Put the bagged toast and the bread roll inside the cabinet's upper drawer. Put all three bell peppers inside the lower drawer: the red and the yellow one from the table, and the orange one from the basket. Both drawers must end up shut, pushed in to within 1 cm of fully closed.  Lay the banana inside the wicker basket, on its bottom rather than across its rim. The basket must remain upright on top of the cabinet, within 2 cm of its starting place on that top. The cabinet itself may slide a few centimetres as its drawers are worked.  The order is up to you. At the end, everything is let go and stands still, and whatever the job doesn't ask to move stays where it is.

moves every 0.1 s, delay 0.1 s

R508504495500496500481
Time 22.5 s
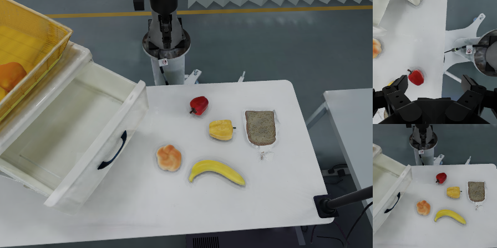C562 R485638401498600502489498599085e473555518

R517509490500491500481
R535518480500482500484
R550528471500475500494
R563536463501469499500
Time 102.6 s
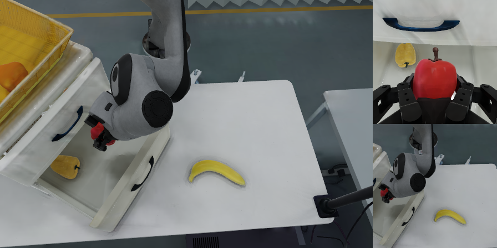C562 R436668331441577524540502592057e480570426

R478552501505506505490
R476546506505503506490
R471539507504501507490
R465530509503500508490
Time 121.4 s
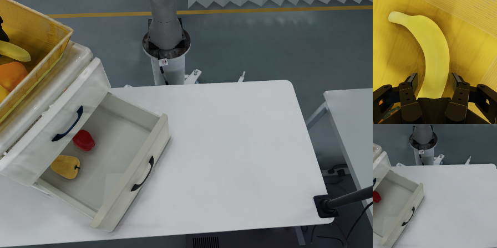C562 R371624377500600500500500600054e458552460

R504460494501505501528
R508446488500509503528
R518445473501519506525
R527449460502528509516
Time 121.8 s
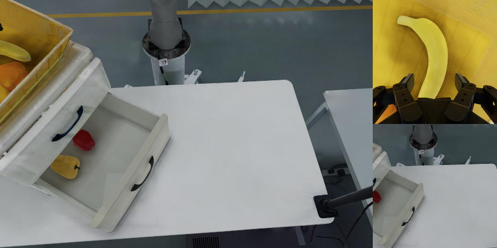C562 R373614375500600500506500600070e459552459

R536464447505537512508
R540477438507543513500
R533490439508541513500
R524496443508538512500
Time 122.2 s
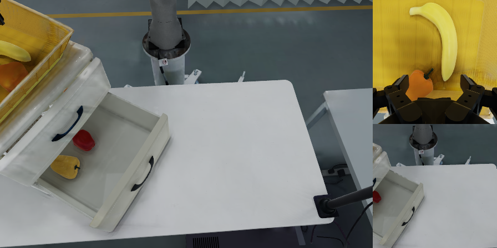C562 R386602360493600503541500591082e461554454

R510499457507529510500
R501498468506523509500
R493496483504514507500
R490494492503508506500
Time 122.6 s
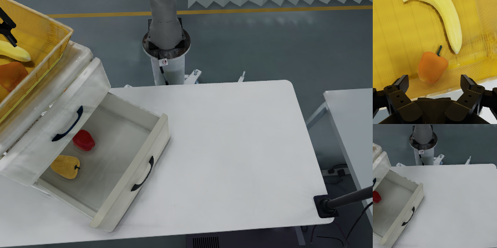C562 R394602347489599511564498577082e461560441

R490493499502505504500
R491493502501503504500
R491494503501502503500
R492495503501502503500
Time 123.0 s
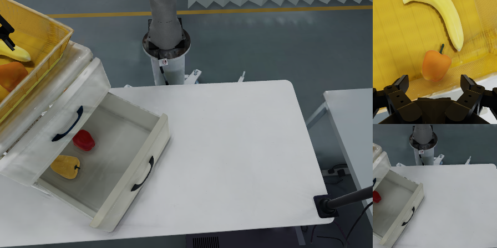C562 R394602345487598514568499573082e459563437

R494497502
R496499500
hold
hold
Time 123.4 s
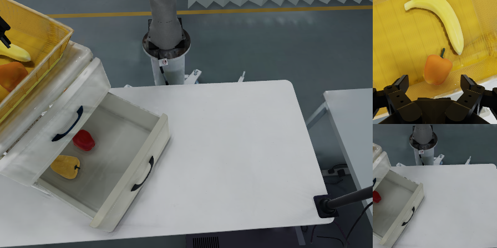C562 R392601345485598515569500572082e459563436

hold
hold
hold
hold
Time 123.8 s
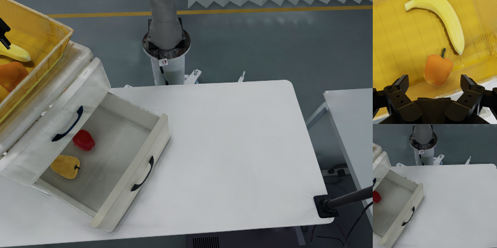C562 R392601345485598515569500572082e459563436

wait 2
R501509503
R501517505500501500500
R501532508500502500500
R500542510499503500500
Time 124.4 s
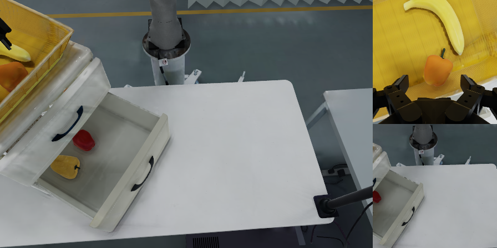C562 R391603346485598516570499571082e459563436

R501545511
R502544512
R503537512
R504531511
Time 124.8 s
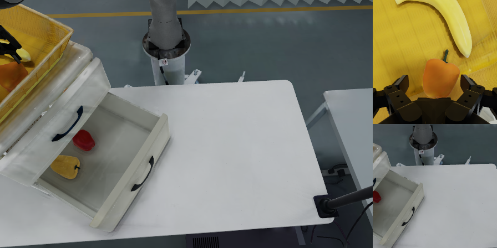C562 R389616347486597518572498569082e459562438

R505524510
R505520509497499500500
R506513507
R506508506
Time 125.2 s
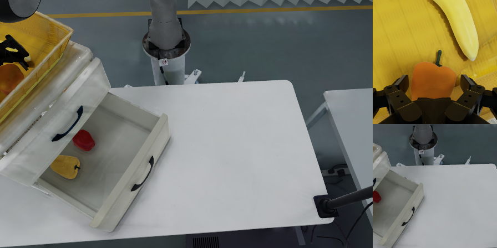C562 R389623348486597518572498569082e460561439

R506504505
R505502504
R505502503497500501460
R504502503498500501460
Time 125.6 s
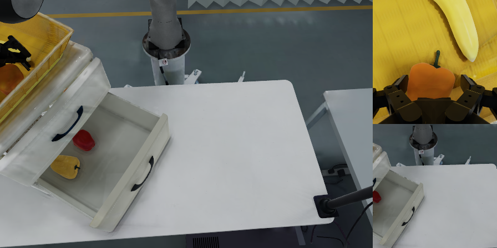C562 R389623349486598517572498570081e460560440

R504503504499500500460
R503505505500500500460
R502506505500500500460
R500506504500500500460
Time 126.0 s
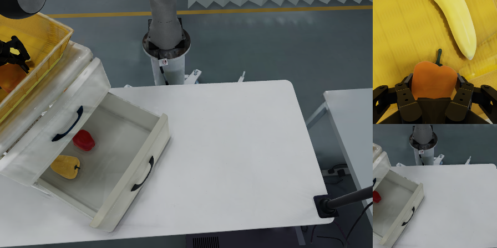C562 R390623349485598514571500570061e461559442

R500506503501500499460
R499506502502500499460
R499506501
R499506501
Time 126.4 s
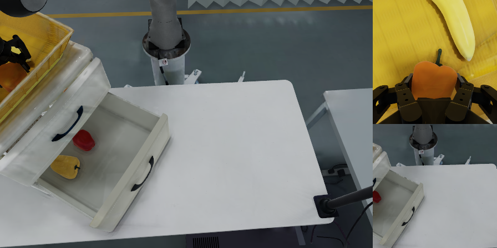C562 R390623350485598514571501570061e462558444

R499506500
R499506500
R499506500
R499506500
R499506500
R499506500
R499506500
R499506500
R499506500
R499506500
R499506500
R499506500
R499506500
R499506500
R499506500
R500495500
R501485499
R505466499503498501490
R509448498505496503490
R516437496507493506490
R521434495508490509490
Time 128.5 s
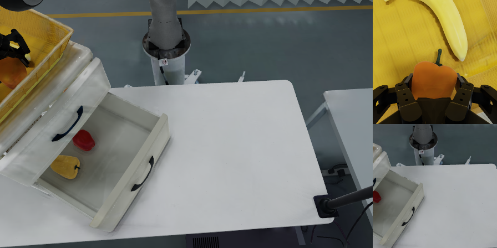C562 R392617351484597517571499571061e462558443

R536445491509488511490
R550458488511486512490
R559477485510487511490
R564490483509488511490
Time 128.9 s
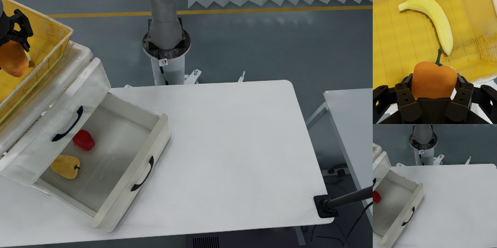C562 R403604349471593523562500578061e467557443

R561513486508491510490
R558532491507492509490
R550550496506494508490
R542561498504495507490
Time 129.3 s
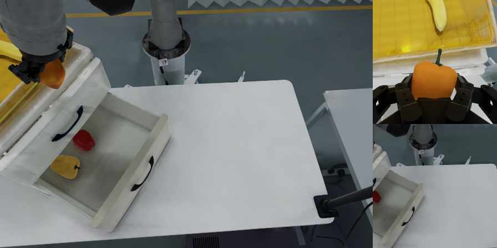C562 R423610344458587527553499585061e474557442

R535568500502495506490
R530571500501496505490
R527572500500496504490
R526573498500497504490
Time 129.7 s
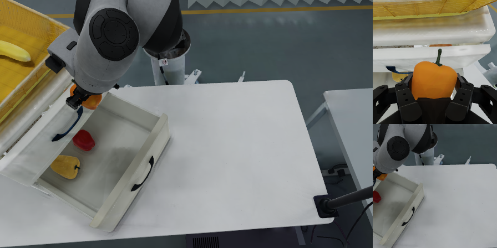C562 R436634344452583529549498587061e478557442

R521571497500497505490
R517570496500498505490
R505567497501498506490
R496565497501499507490
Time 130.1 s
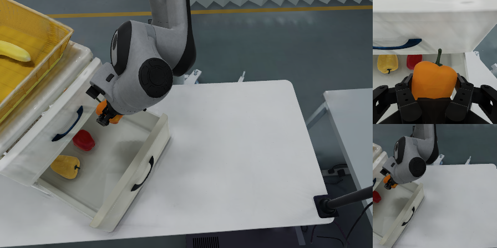C562 R443658346447580529546498589061e480560438

R483562499502500508490
R476560500502500509490
R468554502503500510490
R463548503503500510490
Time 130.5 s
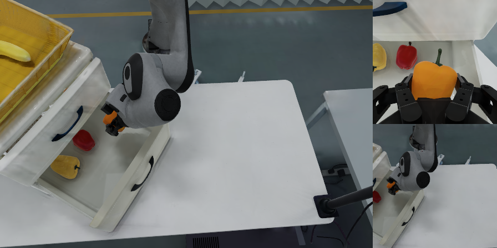C562 R440678350441574532545498589061e482565430

R459540504502501510490
R457535504502501510490
R459528503501501508490
R463524501501500507490
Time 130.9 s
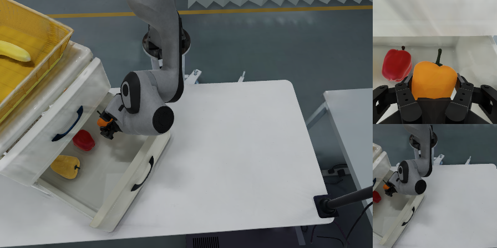C562 R429692356434566536545497589061e482572424

R467521499500500505490
R469519498499500504490
R473516497
R476514496
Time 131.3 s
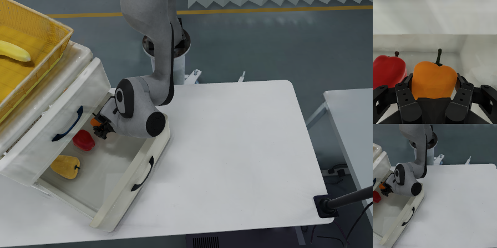C562 R420699360430561537545497589061e481575420

R483508492
R489504489
R493502487497501500517
R494502487497501500517
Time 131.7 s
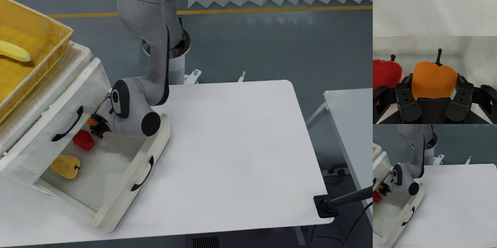C562 R416702362430561537545498589061e480576419

R494502487498501500517
R494502488498501500511
R494501488
R495501489
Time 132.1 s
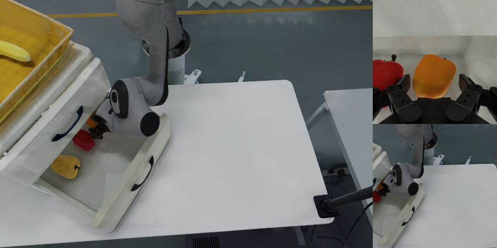C562 R416702361430561537545499589078e479577419

R498501492
R500501495
R502500498
R502499501
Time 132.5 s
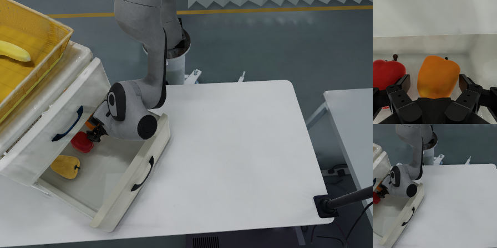C562 R414702359430562536546500589078e478578418

R501498502
R500498503
R500498503
R500498503
R500498503
R500498502
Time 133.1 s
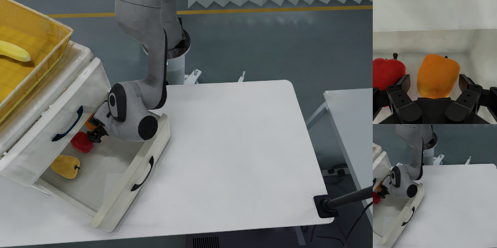C562 R415703358430562536546500589078e478578417

R501498502
R501499501
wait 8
R509492497
R516485493
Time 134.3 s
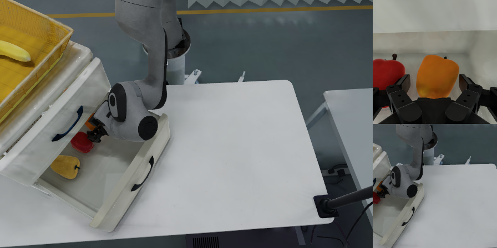C562 R415702359430561536546499589078e479578418

R530474485498500497500
R540466479497500495500
R551455474496500491500
R556446471495499488500
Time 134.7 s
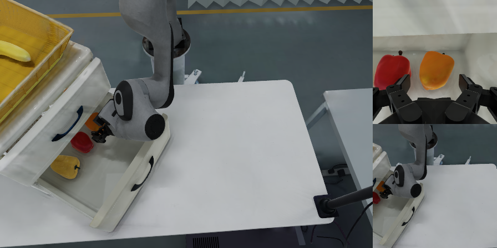C562 R423696355431564535546500589078e480575421

R552435473494499486500
R546426476494499486500
R540429477495499488460
R538435477496499490460
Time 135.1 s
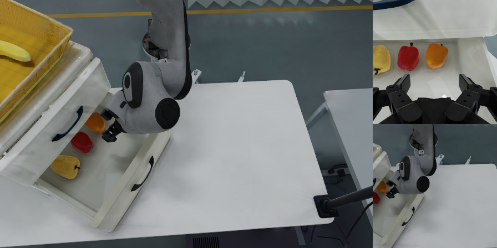C562 R439676346440574530546501589076e482567428

R546454467498498493460
R555471457500498496460
R562493445501496498460
R565510435503496501460
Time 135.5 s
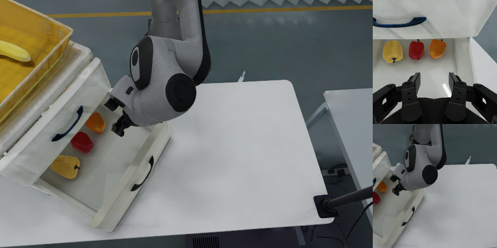C562 R454658338445579526544501590042e484565432

R558534430504495502463
R550551427504495503472
R535563434504495504482
R524567441503495504491
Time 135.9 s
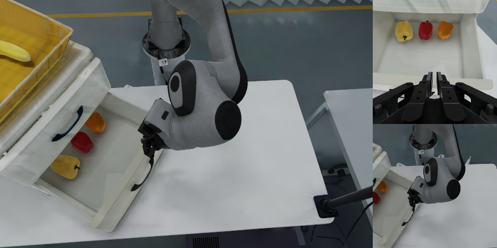C562 R472664322442578524539501592005e491578420

R509562456503495504500
R498554468502495503500
R489539480501496503500
R484526487500496502499
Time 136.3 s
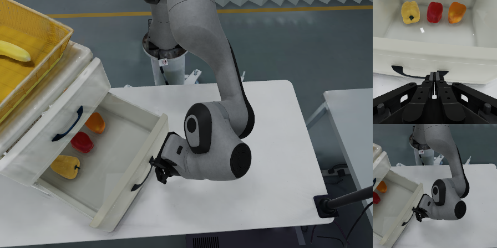C562 R476682312439575525536498593002e495597409

R486513488499496502499
R489506488498496501499
R493503489498496501499
R495503489498496501499
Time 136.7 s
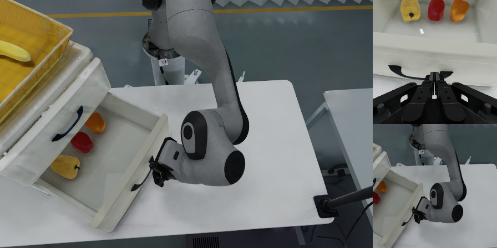C562 R474686312438575525536498593002e495600408

R495503490498496501499
R495503490498497501499
R495503492499497501499
R496503495
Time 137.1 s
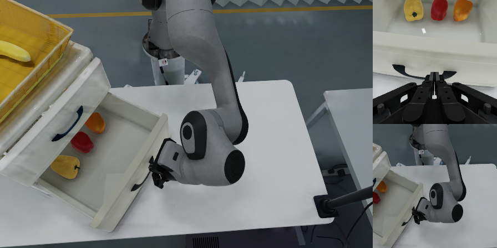C562 R473686310438575523534499594002e495600407

R498504497
R499503499
hold
hold
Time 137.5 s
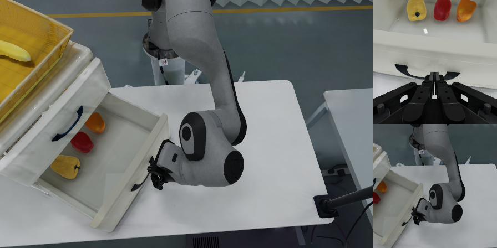C562 R473687309437575522532499595002e495601407

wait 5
R496499502
R491499505
R486499508
R483499511
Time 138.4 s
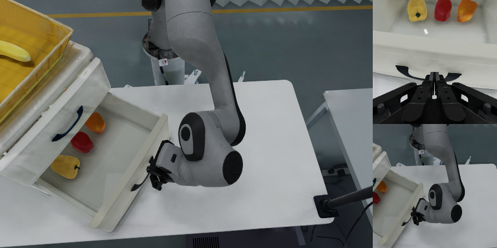C562 R471687309437574522532500595002e495601407

R480498515
R479496517501501500499
R478495520
R474494523
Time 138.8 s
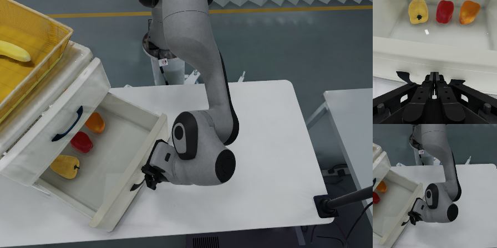C562 R468687310437574521532501595002e493598408

R469494525502501502499
R466494527502502502499
R465494528502502502499
R465494528502502502499
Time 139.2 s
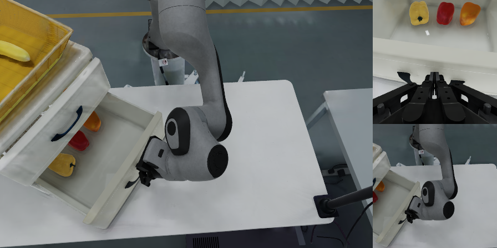C562 R462686312436574521531501595002e492594409

R466495528502502502499
R466495528502502502499
R467495528502501502499
R467495528
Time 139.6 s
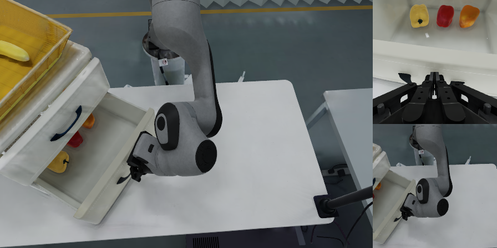C562 R455685315435573521532501595002e490590411

R467496528
R467496529502502501499
R467497529502502501499
R467497529502502502499
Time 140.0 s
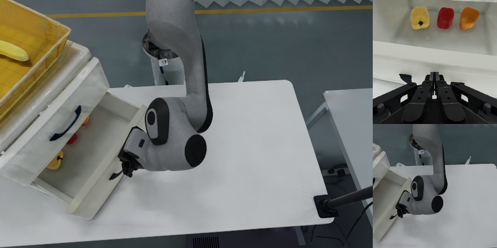C562 R449684318434572521531501595002e488586413

R468497528502501502499
R468497528
R468497529
R468497529
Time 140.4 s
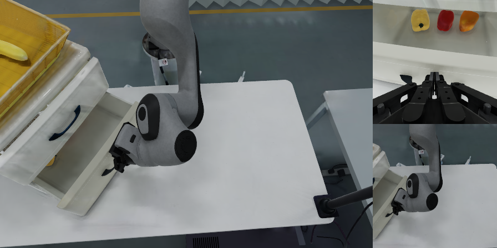C562 R442684322433571521531501595002e486583415

R468498529502502501499
R468498529502502501499
R468498529502502501499
R468498529
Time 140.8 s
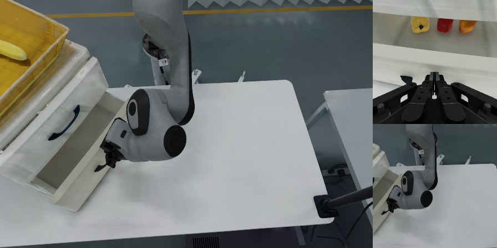C562 R436683325432570522532501595002e484581416

R468497529502501501499
R468497529
R468497529
R469497529502501501499
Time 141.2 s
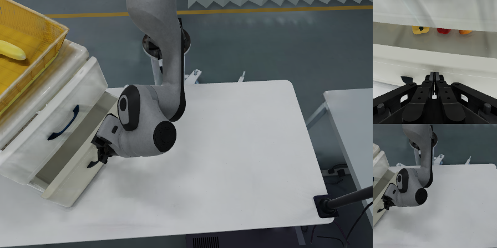C562 R429683328431569522532501595002e483579418

R469497529
R469498529
R470498529502501501499
R471498528
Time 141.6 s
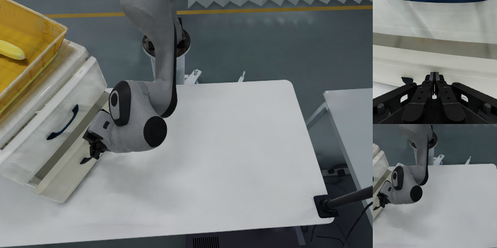C562 R423682332430568522532501595002e481577419

R476498526
R479499524
R481499523
R481500523
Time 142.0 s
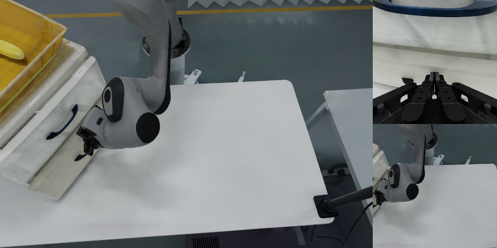C562 R418681334429567522531501595002e480575420

R483500521
R483500521
R483501521
R482501522
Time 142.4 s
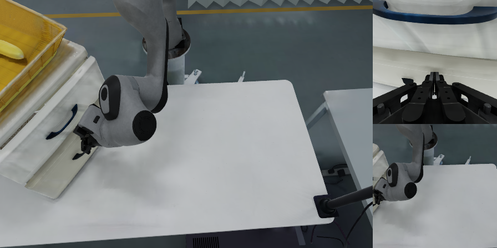C562 R416681335429567522531501595002e479575421

R483501521
R485502520
R487502519
R489502518
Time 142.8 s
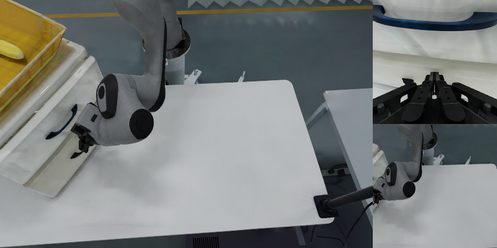C562 R415681336429567522531501595002e478574421

R489502518
R490502518
R491502517
R493503515
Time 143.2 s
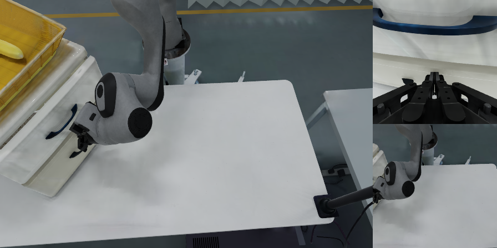C562 R413681337429567522531501595002e478573422

R495503513
R498503509
R500503507
R501503505
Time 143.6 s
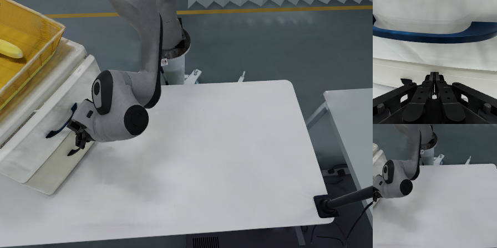C562 R412681339430567523532501595002e477572422

R501502504
R501502504
R501502504
R501502504
R501502504
R501502504
R501502504
R501502504
R501502504
R501502504
R508500500
R515497496
R530488489501501500540
R544479481501501500540
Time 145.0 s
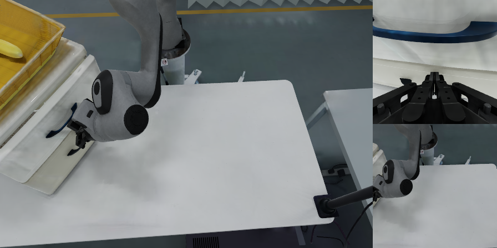C562 R412681340430567523532500595003e477572423

R557467473500501500540
R564458466499501499540
R560457467499501499540
R553461470499501498540
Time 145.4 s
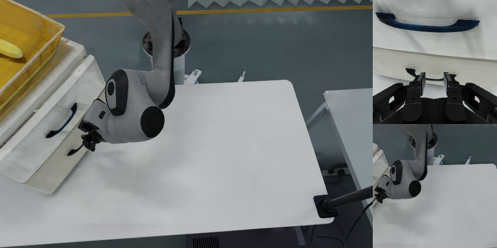C562 R423674335429566524531500595035e481572423

R541471476500502498540
R533480481500502498536
R525488485500502498528
R521494488500502498519
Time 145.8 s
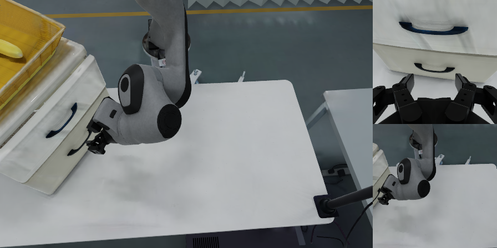C562 R431665331428566523532501595071e483571424

R519498490500501498510
R518499490
R518499490
R518499490
